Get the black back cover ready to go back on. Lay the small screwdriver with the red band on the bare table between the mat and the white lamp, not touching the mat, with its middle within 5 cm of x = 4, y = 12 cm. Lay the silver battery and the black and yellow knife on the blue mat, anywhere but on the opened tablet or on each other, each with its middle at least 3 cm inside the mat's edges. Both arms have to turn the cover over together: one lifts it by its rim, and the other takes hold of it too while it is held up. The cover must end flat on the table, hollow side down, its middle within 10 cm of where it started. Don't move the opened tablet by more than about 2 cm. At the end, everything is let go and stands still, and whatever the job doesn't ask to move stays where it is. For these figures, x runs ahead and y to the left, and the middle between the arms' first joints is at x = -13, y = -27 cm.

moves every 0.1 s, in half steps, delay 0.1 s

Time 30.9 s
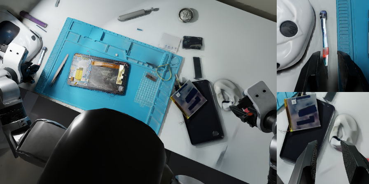C581 R568645262473587541585502553031e568609204 L416670301516584551593504464022e427637239

L488452507505498507500
L487452505505498507500e473472498
L485454506505498507500e472470496
L490466508506500504500
L493478509508500503500
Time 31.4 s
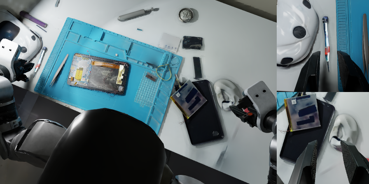C581 R568645262473587541585502553031e568609204 L416663301516585551593504464022e423634239

L488484507506498504500
L488486507505498507500
L488488507505498507500
L488488507505498507500
L490488506504500505500
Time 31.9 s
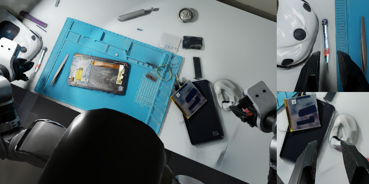C581 R568645262473587541585502553031e568609204 L415662301515584552594505465023e423633239

L495492504
L496496502
hold
hold
hold
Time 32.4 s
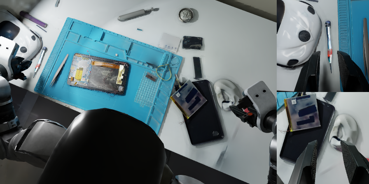C581 R568645262473587541585502553031e568609204 L414661301514584553593507465023e423633239

hold
L503502501e500502500
L507506508500506504500e502502504
L517512515500514511500e505506507
L531518524501522517500e507508512
L539522532503530523500e509510516
L555526538504538526500e512512519
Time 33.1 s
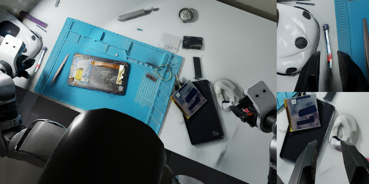C581 R568645262473587541585502553031e568609204 L418663305512584552588515455023e424634241

L570526545508546529500e514512523
L587528549511554532500e514514524
L605526550515562533500e518514527
L622520550522568532500e518514529
L641514544525574531500e521514530
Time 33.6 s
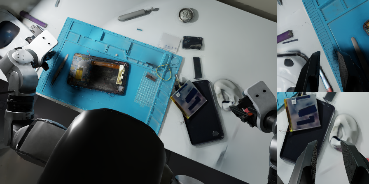C581 R568645262473587541585502553031e568609204 L435668315514582556558539429023e427636246

L661510534529580529500e524514531
L679504520534584525500e524512533
L690500500537588522500e525512531
L702496476539592516500e525510531
L703490452539596512500e525508531
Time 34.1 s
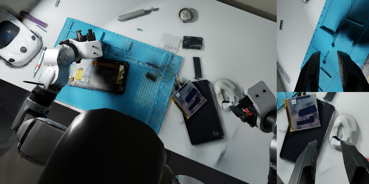C581 R568645262473587541585502553031e568609204 L470669320536571560501564424023e431638253

L697490428539596506500e525506529
L687490402536596503500e525506529
L670492383534594499500e524504527
L649494368529590497500e523504525
L625492362526584494500e522502523
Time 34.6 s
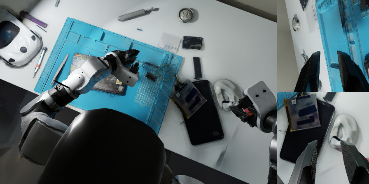C581 R568645262473587541585502553031e568609204 L507668302570558541457580459023e435639259

L601494361521578494500e521502520
L579496366519570492500e518502518
L560496376514562492500e517500515
L542496392510552494500e514500514
L529494419507540495500e513500510
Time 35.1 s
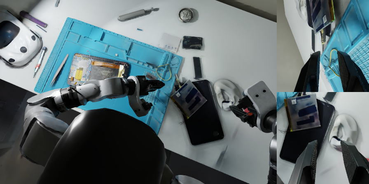C581 R568645262473587541585502553031e568609204 L522668277585553510448585493023e438639262

L520494444504528494500e509500507
L515492468502514495500e509502505
L512492482500508496500
L511492489
L510490494
